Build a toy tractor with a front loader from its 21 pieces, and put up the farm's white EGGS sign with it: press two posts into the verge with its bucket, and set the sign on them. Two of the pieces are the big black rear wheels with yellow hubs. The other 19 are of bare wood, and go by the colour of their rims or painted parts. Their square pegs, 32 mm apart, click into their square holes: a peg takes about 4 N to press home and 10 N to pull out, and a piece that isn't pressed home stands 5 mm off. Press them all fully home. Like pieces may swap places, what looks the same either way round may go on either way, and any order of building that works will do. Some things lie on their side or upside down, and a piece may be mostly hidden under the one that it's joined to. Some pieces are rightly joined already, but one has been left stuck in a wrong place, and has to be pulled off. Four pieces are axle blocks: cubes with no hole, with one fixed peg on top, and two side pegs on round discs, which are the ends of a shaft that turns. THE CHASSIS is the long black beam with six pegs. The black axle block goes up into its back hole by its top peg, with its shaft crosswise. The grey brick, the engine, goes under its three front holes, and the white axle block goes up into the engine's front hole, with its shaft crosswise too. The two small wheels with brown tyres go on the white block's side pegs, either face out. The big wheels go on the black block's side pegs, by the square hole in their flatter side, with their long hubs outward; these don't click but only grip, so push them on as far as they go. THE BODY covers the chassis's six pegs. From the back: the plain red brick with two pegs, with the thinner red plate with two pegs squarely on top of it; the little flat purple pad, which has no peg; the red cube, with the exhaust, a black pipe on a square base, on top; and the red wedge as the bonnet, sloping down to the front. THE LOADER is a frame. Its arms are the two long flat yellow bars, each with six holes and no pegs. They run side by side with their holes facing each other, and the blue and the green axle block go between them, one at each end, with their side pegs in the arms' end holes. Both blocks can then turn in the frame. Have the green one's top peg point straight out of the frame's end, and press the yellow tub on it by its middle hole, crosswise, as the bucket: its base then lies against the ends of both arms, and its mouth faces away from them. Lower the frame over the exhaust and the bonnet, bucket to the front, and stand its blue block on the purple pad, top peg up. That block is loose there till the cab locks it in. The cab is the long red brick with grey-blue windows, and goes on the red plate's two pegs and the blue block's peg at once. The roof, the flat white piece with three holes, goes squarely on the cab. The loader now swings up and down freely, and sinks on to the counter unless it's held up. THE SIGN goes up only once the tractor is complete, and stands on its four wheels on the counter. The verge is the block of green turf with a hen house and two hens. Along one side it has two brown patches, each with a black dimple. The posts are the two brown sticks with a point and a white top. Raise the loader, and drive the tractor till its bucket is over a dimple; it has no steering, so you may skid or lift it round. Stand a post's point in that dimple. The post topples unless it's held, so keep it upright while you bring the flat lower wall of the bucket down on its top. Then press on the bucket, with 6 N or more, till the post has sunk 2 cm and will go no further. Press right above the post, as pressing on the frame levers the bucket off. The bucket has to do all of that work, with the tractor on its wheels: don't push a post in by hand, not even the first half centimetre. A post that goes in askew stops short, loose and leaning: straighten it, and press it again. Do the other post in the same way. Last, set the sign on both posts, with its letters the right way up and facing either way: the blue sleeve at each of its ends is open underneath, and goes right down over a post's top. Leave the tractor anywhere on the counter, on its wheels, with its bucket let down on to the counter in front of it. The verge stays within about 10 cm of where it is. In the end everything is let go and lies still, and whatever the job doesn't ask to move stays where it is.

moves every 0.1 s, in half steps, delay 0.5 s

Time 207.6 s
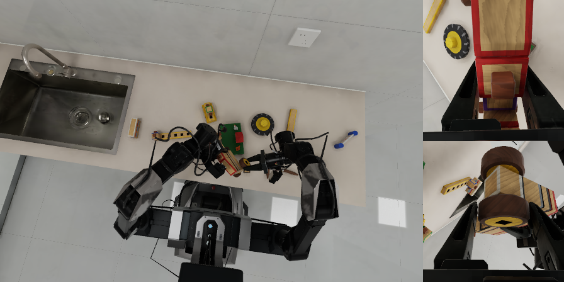C580 R536694261408535485480422440051 L515690273564576501435556449031

hold
R499498502502500501517
R500498500502500501517
R500498500500500500515
hold
L498496499
hold
